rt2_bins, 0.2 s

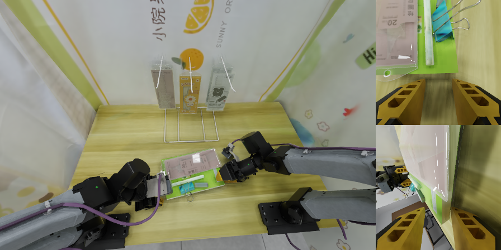R 125 -104 36, -19 80 -57, 7 -57 -82, 41. L 92 128 26, 7 -58 -81, -99 -14 1, 43. Camera -14 54 620, 56 -7 -83, -7 -100 3

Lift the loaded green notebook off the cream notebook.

0 128 127 127 128 128 128 146 129 124 128 129 127 128 139
